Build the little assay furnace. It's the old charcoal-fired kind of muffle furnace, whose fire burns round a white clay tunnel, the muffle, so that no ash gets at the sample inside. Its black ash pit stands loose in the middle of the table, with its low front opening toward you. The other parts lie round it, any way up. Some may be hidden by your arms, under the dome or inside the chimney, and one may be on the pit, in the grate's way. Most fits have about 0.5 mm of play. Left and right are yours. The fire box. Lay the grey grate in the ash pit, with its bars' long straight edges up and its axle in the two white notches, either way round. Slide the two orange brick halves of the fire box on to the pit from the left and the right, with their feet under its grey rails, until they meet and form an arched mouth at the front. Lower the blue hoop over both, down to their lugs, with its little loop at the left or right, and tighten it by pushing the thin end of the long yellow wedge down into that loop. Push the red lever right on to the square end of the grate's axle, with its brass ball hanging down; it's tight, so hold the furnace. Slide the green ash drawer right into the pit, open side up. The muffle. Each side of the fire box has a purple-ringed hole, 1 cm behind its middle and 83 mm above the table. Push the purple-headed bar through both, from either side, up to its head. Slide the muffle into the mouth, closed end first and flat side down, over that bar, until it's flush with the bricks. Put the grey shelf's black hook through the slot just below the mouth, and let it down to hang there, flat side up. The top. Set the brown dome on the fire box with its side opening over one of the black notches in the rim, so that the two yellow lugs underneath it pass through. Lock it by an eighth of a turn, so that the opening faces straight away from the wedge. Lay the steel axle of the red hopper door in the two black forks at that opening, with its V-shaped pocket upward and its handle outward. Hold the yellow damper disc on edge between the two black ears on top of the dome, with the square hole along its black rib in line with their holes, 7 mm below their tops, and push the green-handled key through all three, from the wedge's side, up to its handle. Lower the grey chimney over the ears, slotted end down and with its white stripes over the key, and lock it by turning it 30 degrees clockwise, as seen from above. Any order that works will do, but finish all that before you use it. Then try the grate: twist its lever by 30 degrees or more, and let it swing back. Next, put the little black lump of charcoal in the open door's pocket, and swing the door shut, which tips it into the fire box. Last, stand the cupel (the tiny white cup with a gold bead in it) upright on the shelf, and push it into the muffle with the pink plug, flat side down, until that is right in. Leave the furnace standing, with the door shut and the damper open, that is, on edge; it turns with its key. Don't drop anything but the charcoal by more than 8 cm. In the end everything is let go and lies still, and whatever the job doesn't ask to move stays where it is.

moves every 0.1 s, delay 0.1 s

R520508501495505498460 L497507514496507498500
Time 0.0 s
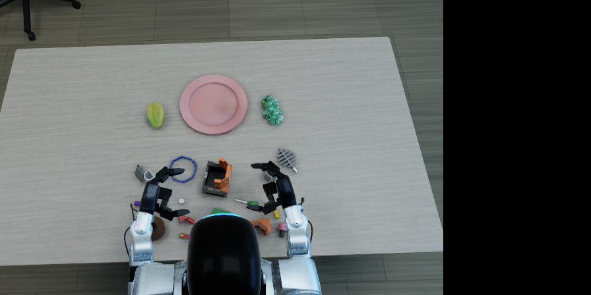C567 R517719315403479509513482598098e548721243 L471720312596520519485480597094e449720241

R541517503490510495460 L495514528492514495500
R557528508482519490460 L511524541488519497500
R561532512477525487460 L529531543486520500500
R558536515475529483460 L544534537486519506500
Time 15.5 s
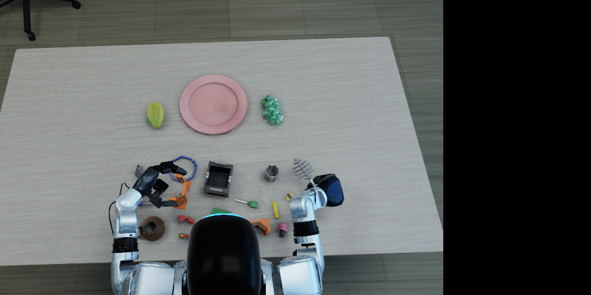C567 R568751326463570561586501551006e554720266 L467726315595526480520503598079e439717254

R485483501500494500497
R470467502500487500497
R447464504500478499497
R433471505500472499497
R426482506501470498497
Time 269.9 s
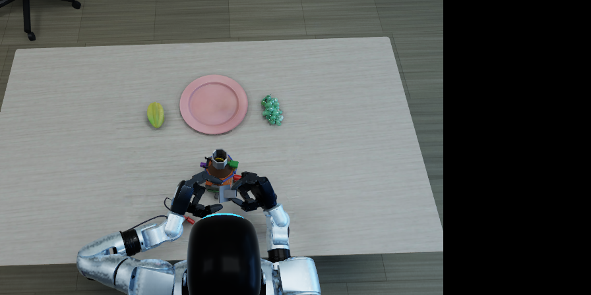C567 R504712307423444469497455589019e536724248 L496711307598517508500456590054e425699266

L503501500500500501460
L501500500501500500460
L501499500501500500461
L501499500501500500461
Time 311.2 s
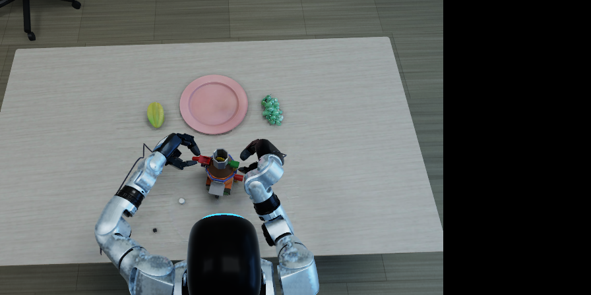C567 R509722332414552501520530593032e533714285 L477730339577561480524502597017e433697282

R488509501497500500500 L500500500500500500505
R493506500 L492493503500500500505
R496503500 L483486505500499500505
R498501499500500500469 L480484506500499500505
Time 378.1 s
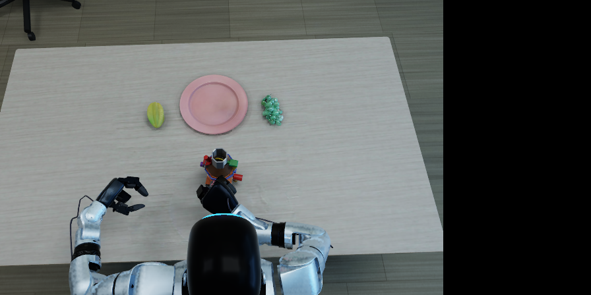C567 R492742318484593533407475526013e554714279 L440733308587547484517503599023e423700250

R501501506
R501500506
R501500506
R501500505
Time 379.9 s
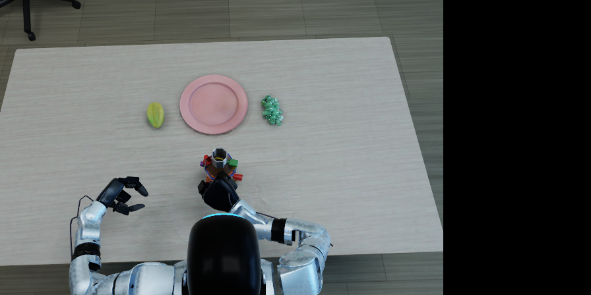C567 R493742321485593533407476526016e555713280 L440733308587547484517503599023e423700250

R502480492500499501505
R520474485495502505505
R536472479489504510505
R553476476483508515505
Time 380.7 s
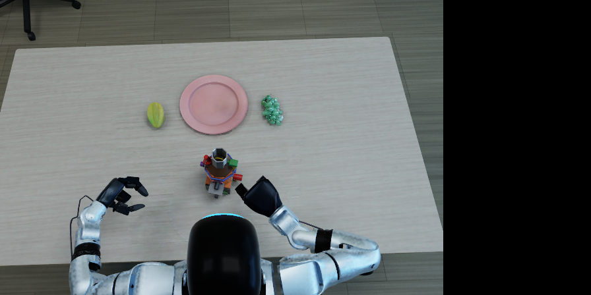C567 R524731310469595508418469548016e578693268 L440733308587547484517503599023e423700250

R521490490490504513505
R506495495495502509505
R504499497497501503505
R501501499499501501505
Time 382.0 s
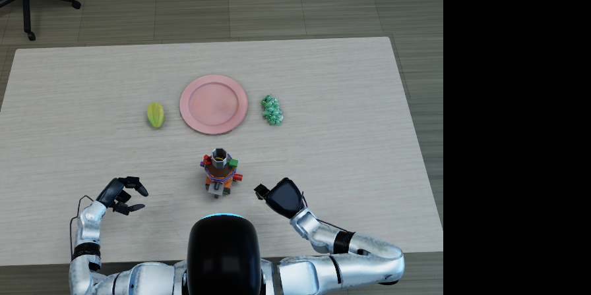C567 R529728308458591502424464554016e582681264 L440733308587547484517503599023e423700250

R500500500500500499505
R500500499500500500505
R499499500500500500505
R499499500500500500505
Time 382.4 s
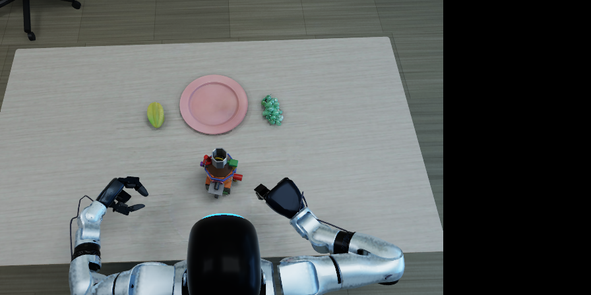C567 R529728308459591502424465554016e582681264 L440733308587547484517503599023e423700250

R500500500500500500505
R500500500500500500505
R500500500500500500505
R500500500500500500505
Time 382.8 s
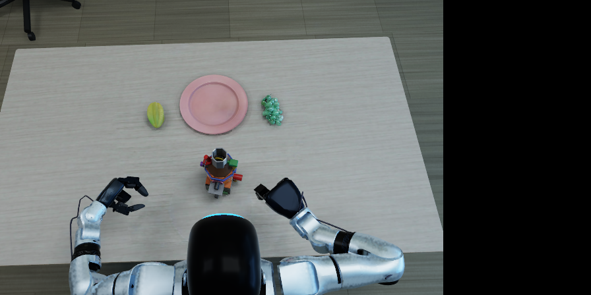C567 R529728308459591501424465554016e582681264 L440733308587547484517503599023e423700250

R500500500500500500505
R500500500500500500505
R500500500500500500505
R500500500500500500505
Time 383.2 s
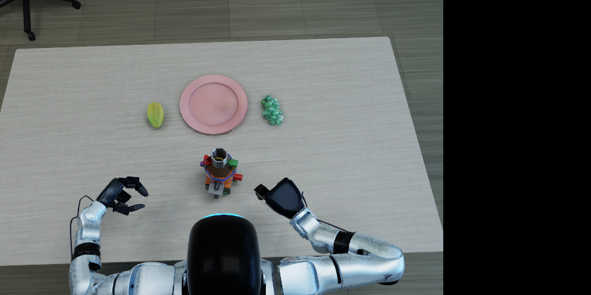C567 R529728308459591501424465554016e582681264 L440733308587547484517503599023e423700250

R500500500500500500505
R500500500500500500505
R500500500500500500505
R500500500500500500505
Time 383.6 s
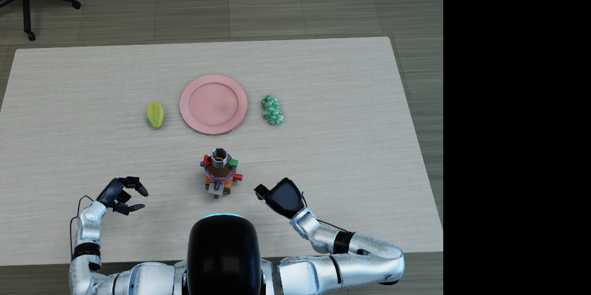C567 R529728308459591501423465554016e582681264 L440733308587547484517503599023e423700250

R500500500500500500505
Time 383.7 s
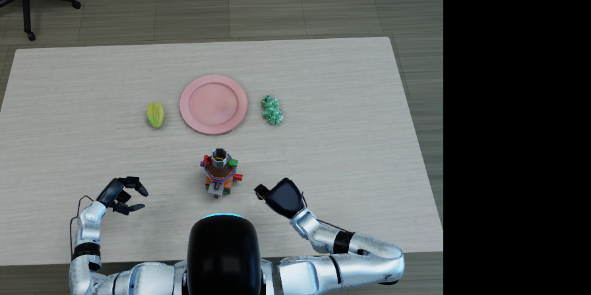C567 R529728308459591501423465554016e582681264 L440733308587547484517503599023e423700250

done
